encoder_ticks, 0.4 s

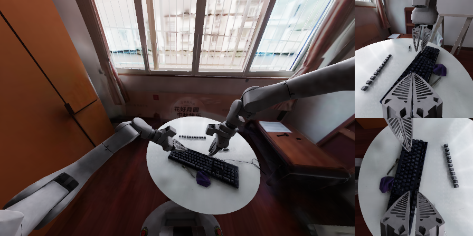R joints 75 -51 -147 -118 70 -39 22, 442 -191 89, 6 20 -98, 97 -26 1, 21. L joints 30 42 31 -112 -11 38 -62, 462 -28 93, 7 -76 -64, -100 -10 0, 0. Base. Camera 52 26 633, 82 -1 -57, -1 -100 0
2905,1471,373,704,2849,1599,2304,21,2385,2521,2402,779,1920,2478,1337,0,0,0,2048

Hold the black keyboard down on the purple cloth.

2889,1489,386,721,2879,1581,2290,21,2385,2519,2406,788,1920,2471,1339,0,0,0,2048
